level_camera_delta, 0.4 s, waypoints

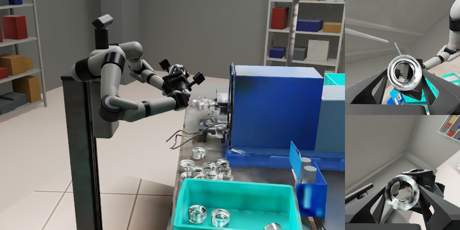R 27 439 1762, -11 -46 88, 44 77 46, 68. L 22 441 1770, 9 -54 -83, -80 45 -38, 70. Camera 869, 0 34 94, 100 0 0

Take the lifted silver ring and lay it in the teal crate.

R500502500499499500482 L500499501500500500519
